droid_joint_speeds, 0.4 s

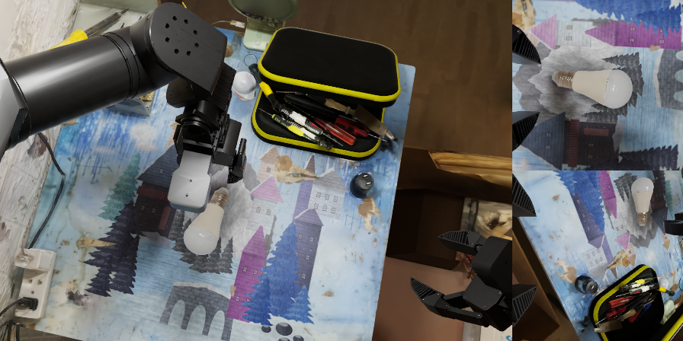R joints 29 -57 -5 -141 -23 48 35, 308 -202 141, 32 55 -77, 87 -50 0, 70. L joints -93 25 -123 -71 -16 -47 -50, 418 134 88, -14 2 -99, 10 100 0, 52. Camera 190 35 1000, 25 3 -97, 12 -99 0

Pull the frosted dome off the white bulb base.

[0.00, 0.00, 0.00, 0.00, 0.00, 0.00, 0.00, 0.26, 0.14, -0.07, 0.09, -0.04, -0.36, -0.15, 0.11, 0.46]
